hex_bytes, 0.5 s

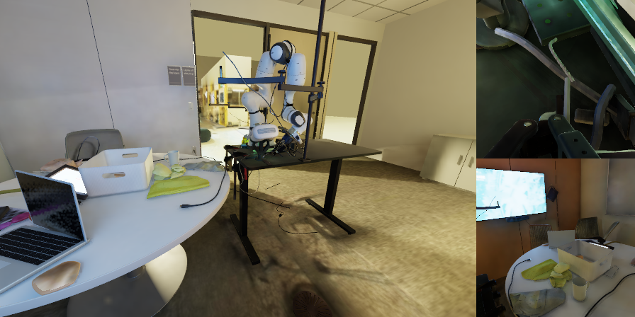R 257 329 1203, -69 73 -3, -3 2 100, 44. Camera 445, 0 30 96, 100 0 0

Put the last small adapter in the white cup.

803801802800800800806
